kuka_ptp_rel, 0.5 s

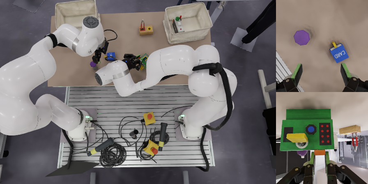R joints 25 20 51 -114 -62 80 -37, 360 -36 125, 61 -63 -48, 72 69 0, 24. L joints -35 -21 4 -142 8 121 -101, 376 211 123, 6 6 -100, 93 -38 3, 81. Camera -141 -26 1069, 28 0 -96, -1 -100 -1

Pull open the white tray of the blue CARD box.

R: PTP_REL {A1 0.95, A2 0.18, A3 0.17, A4 1.13, A5 0.46, A6 -1.07, A7 -0.49}
R: GRIP(41.9)
L: PTP_REL {A1 1.32, A2 15.91, A3 -3.84, A4 12.77, A5 0.30, A6 -2.46, A7 -20.11}
L: GRIP(74.1)
